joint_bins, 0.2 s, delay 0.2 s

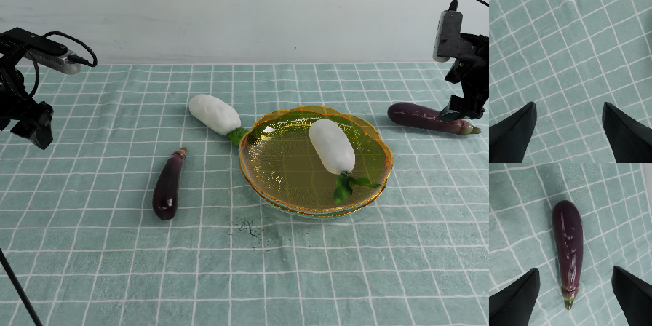R joints -5 135 -120 13 52 -83, 578 -306 94, 45 13 -88, 86 -31 39, 72. L joints 10 111 -94 -2 62 35, 441 363 141, 25 4 -97, -40 -91 -14, 67. Camera 1 46 521, 70 0 -71, 0 -100 -1

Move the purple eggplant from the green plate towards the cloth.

130 142 116 128 125 128 184 128 128 128 128 128 128 167
